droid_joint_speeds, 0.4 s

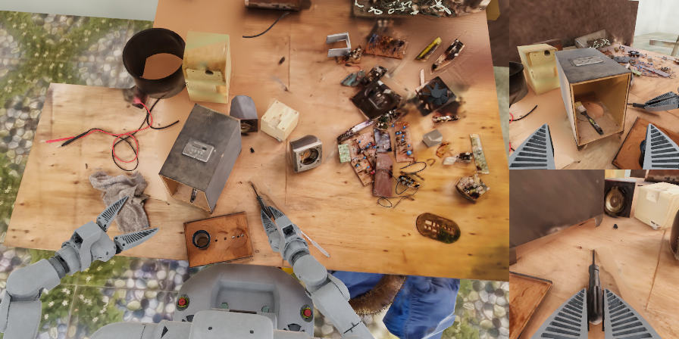R joints -77 -36 -21 -127 23 -32 -7, 425 -52 26, 70 42 -58, 51 -86 -1, 18. L joints 115 28 -51 -133 -36 13 -52, 327 305 232, 69 -58 -44, -64 -77 0, 119. Camera 31 -29 1407, 36 2 -93, 8 -100 1

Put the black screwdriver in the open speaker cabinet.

[-0.13, -0.20, 0.11, -0.29, 0.09, -0.10, 0.15, 1.00, -0.01, 0.01, -0.02, 0.04, -0.01, -0.01, -0.03, 0.01]
